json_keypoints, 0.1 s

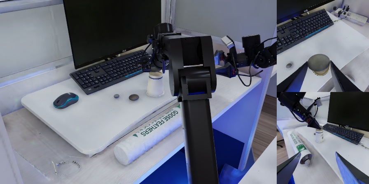R 342 -236 109, 66 73 -17, 75 -67 1, 87. L 473 -71 110, 62 -42 -67, -56 -83 1, 56. Camera -117 614 516, 62 -62 -49, -71 -70 0
{"right": {"points": [262.8, -324.3, 129.1, 301.8, -200.6, 108.4, 381.5, -271.6, 109.4]}, "left": {"points": [399.1, -20.5, 190.0, 452.0, -102.5, 110.5, 494.2, -39.4, 109.8]}}

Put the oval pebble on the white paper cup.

{"right": {"points": [262.8, -324.2, 129.4, 301.3, -200.2, 108.7, 381.8, -271.9, 109.7]}, "left": {"points": [400.6, -20.5, 184.5, 452.9, -101.4, 104.2, 494.2, -41.3, 103.7]}}
